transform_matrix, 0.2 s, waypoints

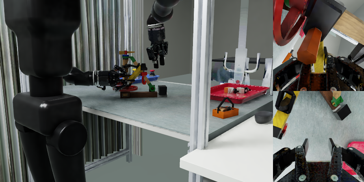R 438 -193 180, 19 4 -98, 98 9 19, 49. L 398 -57 108, 79 -62 -3, 33 37 87, 22. Camera -503 -952 289, 71 68 -19, 69 -72 -1
right matrix: -0.100 0.976 0.191 0.438 0.995 0.094 0.038 -0.193 0.020 0.194 -0.981 0.180; gripper: 0.049
left matrix: 0.525 0.325 0.787 0.398 0.697 0.366 -0.616 -0.057 -0.489 0.872 -0.035 0.108; gripper: 0.022

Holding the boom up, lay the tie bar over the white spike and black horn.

right matrix: -0.191 0.955 0.227 0.443 0.980 0.197 -0.005 -0.221 -0.050 0.222 -0.974 0.167; gripper: 0.054
left matrix: 0.521 0.335 0.785 0.397 0.691 0.375 -0.618 -0.057 -0.501 0.865 -0.036 0.107; gripper: 0.017
